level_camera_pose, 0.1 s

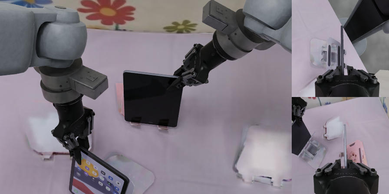R 56 830 420, -56 83 -7, 13 17 98, 15. L -134 841 252, 6 90 -43, -54 -33 -77, 15. Camera 1017, 0 90 43, 100 0 0
R514707355444583493513517598015 L467710313506590457446467423015

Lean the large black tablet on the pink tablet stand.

R514707355444583493513517598021 L466710313506590457446467423021
